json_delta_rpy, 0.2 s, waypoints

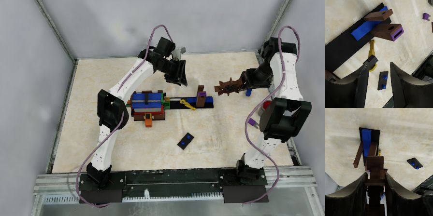R 346 -323 208, 14 14 -98, -99 -3 -14, 28. L 399 -69 184, 18 -66 -73, -47 -71 53, 32. Camera -194 7 963, 51 2 -86, -2 -100 -4

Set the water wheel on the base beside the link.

{"right": {"position": {"x": 36.8, "y": 75.2, "z": 7.0}, "rotation": {"roll": 21.1, "pitch": 5.0, "yaw": 1.0}, "grip": 0.00}, "left": {"position": {"x": 6.6, "y": -3.0, "z": 4.4}, "rotation": {"roll": -15.8, "pitch": 16.9, "yaw": 0.1}, "grip": 0.35}}
